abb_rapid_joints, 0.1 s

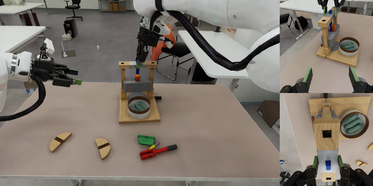R joints 41 24 -14 -76 20 105 110, 591 -6 231, -3 26 -97, -100 -10 1, 41. L joints -67 -52 58 -158 -33 167 91, 472 239 220, 42 -80 -44, -89 -46 0, 81. Camera -78 -1 563, 79 -2 -61, -1 -100 3
T_ROB_R: MoveAbsJ [40.7,24.5,-14.0,-75.7,20.1,105.2,110.2], vmax, fine, tool0;
T_ROB_R: g_MoveTo 40.8;
T_ROB_L: MoveAbsJ [-67.1,-52.4,58.1,-157.7,-32.8,166.6,90.8], vmax, fine, tool0;
T_ROB_L: g_MoveTo 81.2;

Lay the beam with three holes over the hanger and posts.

T_ROB_R: MoveAbsJ [40.7,24.3,-13.9,-77.1,20.3,106.5,109.8], vmax, fine, tool0;
T_ROB_R: g_MoveTo 0.3;
T_ROB_L: g_MoveTo 81.6;
